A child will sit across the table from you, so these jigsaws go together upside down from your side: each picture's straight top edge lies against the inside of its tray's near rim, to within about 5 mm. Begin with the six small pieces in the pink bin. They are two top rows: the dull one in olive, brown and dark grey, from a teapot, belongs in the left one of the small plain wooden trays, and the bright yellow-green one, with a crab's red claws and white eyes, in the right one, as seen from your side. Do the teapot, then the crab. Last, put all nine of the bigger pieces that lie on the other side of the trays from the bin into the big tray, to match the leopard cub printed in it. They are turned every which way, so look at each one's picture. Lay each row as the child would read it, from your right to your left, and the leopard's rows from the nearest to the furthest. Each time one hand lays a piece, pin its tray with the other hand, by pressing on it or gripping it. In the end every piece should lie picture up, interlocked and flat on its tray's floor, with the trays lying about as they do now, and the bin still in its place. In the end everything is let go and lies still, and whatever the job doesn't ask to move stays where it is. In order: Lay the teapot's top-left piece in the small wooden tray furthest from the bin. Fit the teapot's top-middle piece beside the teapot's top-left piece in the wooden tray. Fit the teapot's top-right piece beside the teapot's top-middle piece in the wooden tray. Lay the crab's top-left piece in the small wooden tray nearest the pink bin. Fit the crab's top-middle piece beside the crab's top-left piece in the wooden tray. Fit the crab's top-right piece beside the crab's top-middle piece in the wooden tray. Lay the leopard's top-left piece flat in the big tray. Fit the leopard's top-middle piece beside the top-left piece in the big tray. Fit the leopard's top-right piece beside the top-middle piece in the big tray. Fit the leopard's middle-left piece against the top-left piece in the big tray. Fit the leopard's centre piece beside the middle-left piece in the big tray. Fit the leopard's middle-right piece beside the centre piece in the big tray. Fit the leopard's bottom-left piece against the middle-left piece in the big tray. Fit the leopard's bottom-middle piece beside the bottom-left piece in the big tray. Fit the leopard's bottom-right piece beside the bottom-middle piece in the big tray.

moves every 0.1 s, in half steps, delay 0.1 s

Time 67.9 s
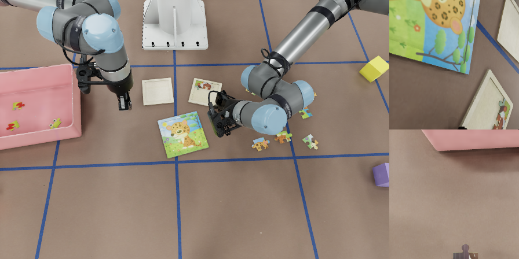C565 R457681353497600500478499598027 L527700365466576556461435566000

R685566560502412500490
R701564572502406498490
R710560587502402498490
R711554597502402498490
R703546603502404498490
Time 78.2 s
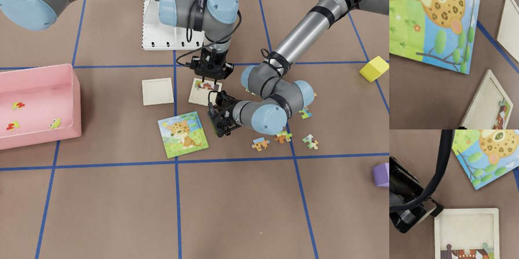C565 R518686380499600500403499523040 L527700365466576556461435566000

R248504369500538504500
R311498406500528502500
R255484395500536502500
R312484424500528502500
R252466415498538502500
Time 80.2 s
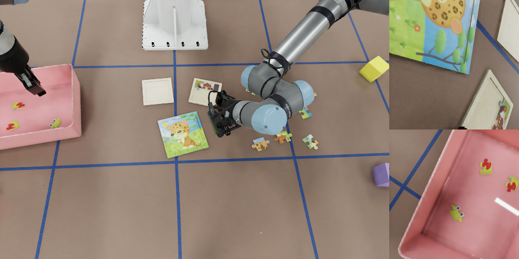C565 R394659352500600500440500580040 L527700365466576556461435566000

R494496504
R498498502
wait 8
L502478500
L500434500
L500410500
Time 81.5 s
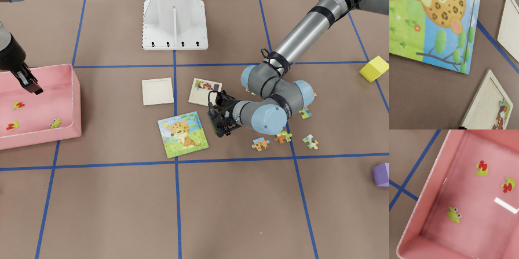C565 R393658353500600500441500581040 L527699365467576556461435565000

L500418498
L502440496
L502464498
L504480498
L504490498
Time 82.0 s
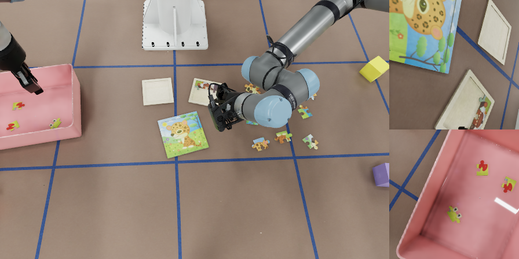C565 R393658353500600500441500581040 L526690366467576556461435566000

L504494496
L502496496
hold
hold
hold
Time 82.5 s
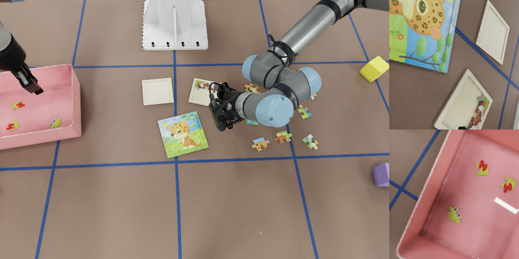C565 R393658353500600500441499581040 L527689365467576556461435566000

L480500497502502502500
L430498492508504504500
L365490485516508509500
L307478484521512511500
L278466489525512513500
L300464492521510511500
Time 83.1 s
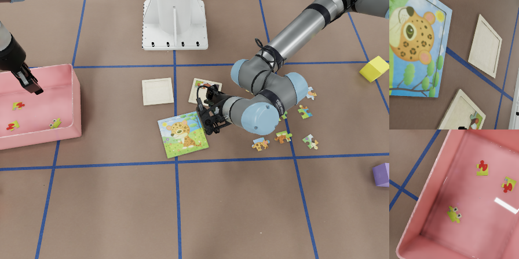C565 R393658353500600500441499581040 L514687363466572560465431563000

L354470499516508507500
L406480501510504505500
L448490503506502502500
L472496505
L486498505
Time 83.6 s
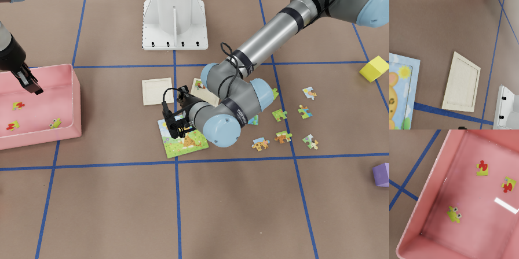C565 R393658353500600500441499581040 L494683362465566567469425559000

L492500506
L494500506
L498500504
hold
hold
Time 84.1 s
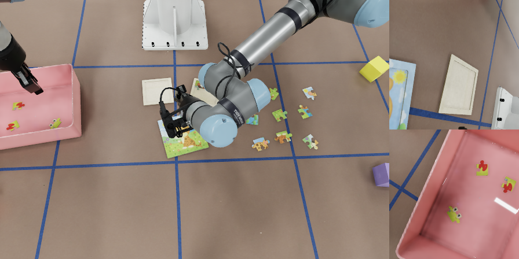C565 R393658353500600500441499581040 L492683362465566567470424558000

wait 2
L498510504
L491532514498502498500
L481560527
L472584541496502498500
L465590548
L470580545
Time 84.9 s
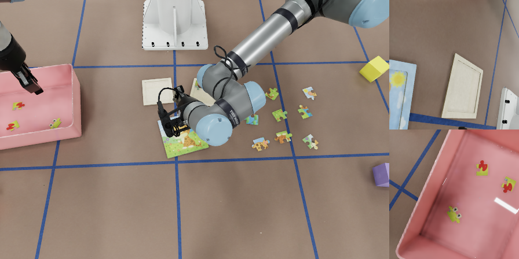C565 R393658353500600500441499581040 L491689365466566567470425559000

L478558533
L485536519
L491518510
L496508504
L498504502
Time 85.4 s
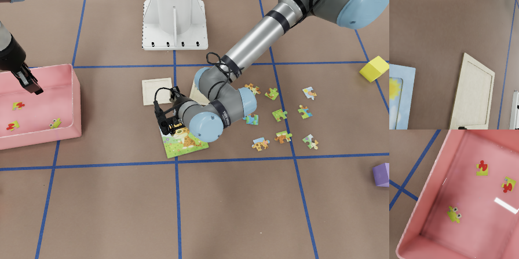C565 R393658353500600500441499581040 L488697370467567566470426560000

hold
hold
L498502500
L500504500
L500506500
